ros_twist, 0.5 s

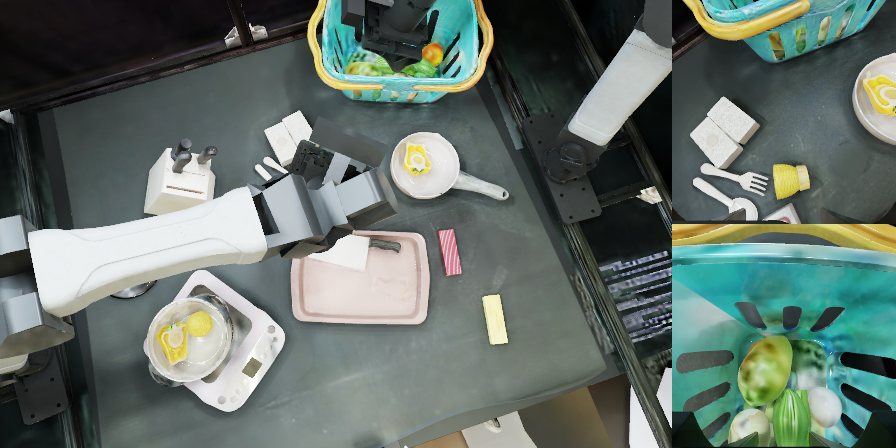R 270 -258 62, 11 32 -94, 94 -35 0, 44. L 74 -49 75, 57 -31 -76, -63 -75 -17, 65. Camera -116 -4 723, 21 -8 -97, -34 -94 0

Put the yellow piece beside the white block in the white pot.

right_twist: {linear: {x: -0.003, y: -0.003, z: 0.119}, angular: {x: -0.01, y: 0.02, z: 0.00}}
right_gripper: {position: 0.045}
left_twist: {linear: {x: 0.031, y: -0.028, z: -0.055}, angular: {x: 0.00, y: 0.00, z: 0.00}}
left_gripper: {position: 0.064}
